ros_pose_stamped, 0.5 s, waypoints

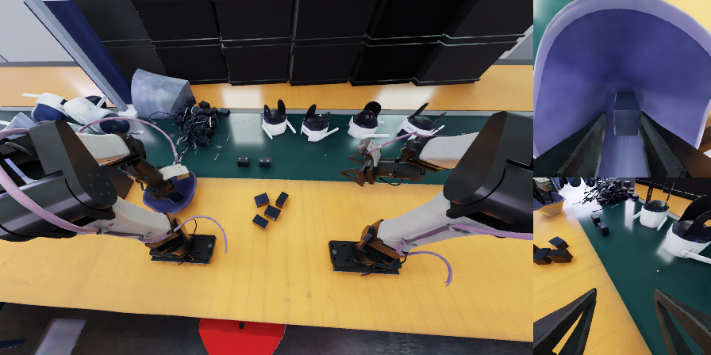R 279 -267 115, 45 73 -51, 85 -52 0, 72. L 184 381 54, 6 -7 -100, -75 -66 0, 42. Camera -93 -5 594, 54 5 -84, 5 -100 -3
right_pose: {position: {x: 0.2790, y: -0.2666, z: 0.1151}, orientation: {x: -0.759, y: -0.424, z: -0.430, w: 0.242}}
right_gripper: {position: 0.0724}
left_pose: {position: {x: 0.1842, y: 0.3811, z: 0.0543}, orientation: {x: 0.909, y: -0.413, z: 0.042, w: 0.021}}
left_gripper: {position: 0.0422}

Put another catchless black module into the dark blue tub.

right_pose: {position: {x: 0.2788, y: -0.2664, z: 0.1152}, orientation: {x: -0.759, y: -0.424, z: -0.429, w: 0.243}}
right_gripper: {position: 0.0727}
left_pose: {position: {x: 0.1826, y: 0.3777, z: 0.0785}, orientation: {x: 0.908, y: -0.416, z: 0.040, w: 0.024}}
left_gripper: {position: 0.0434}
